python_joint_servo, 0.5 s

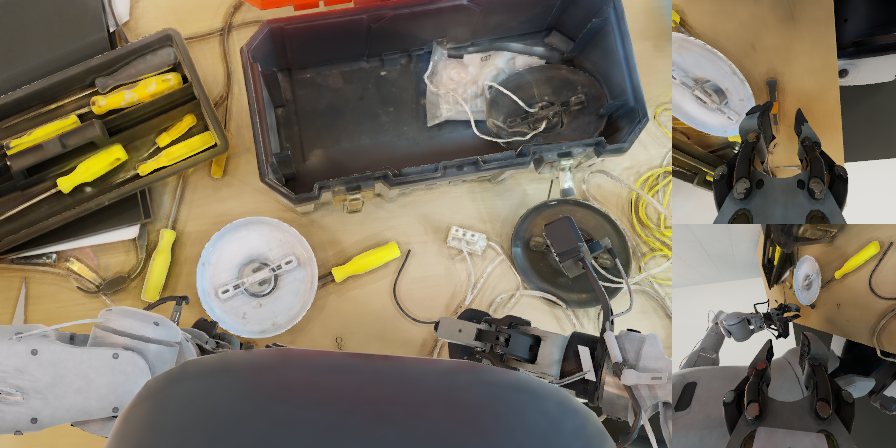R joints -113 -52 98 -133 13 20 65, 231 -101 224, 16 89 -42, -7 -42 -91, 37. L joints 41 -33 3 -131 60 -16 -64, 174 144 60, 5 -16 -99, -99 14 -7, 26. Camera 189 5 1027, 17 2 -99, 11 -99 0
right.servo_j([-1.969, -0.902, 1.706, -2.316, 0.222, 0.346, 1.139])
right.gripper.move(0.037)
left.servo_j([0.723, -0.583, 0.047, -2.285, 1.056, -0.271, -1.122])
left.gripper.move(0.026)

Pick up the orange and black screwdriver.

right.gripper.move(0.036)
left.servo_j([0.705, -0.390, 0.027, -2.235, 1.108, -0.409, -0.807])
